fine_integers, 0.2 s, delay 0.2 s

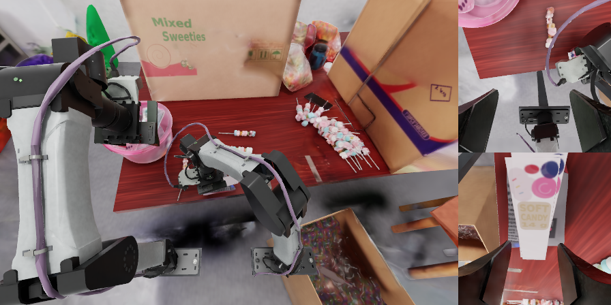R 270 27 49, -1 -1 -100, 95 30 -2, 55. L 274 230 314, 47 -1 -88, -2 -100 0, 87. Camera 0 0 700, 52 -2 -85, -1 -100 1
26953,2706,4902,-18499,-25331,247,5527,27405,22953,31374,30393,-268,7656,8700

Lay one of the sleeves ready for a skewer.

26666,3110,3777,-18412,-25425,59,5512,27402,22952,31376,30393,-268,7655,8700
